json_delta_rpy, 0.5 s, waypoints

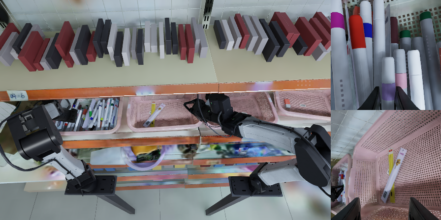R 303 -75 154, 61 63 -48, -2 -59 -81, 46. L 332 511 34, 48 9 -87, -10 -98 -15, 16. Camera -178 20 867, 55 1 -84, 1 -100 -1

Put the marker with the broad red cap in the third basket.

{"right": {"position": {"x": -0.3, "y": 40.6, "z": 14.2}, "rotation": {"roll": 11.9, "pitch": 0.4, "yaw": 1.0}, "grip": 0.47}, "left": {"position": {"x": 4.3, "y": 4.8, "z": 0.1}, "rotation": {"roll": 1.2, "pitch": -0.2, "yaw": 0.1}}}
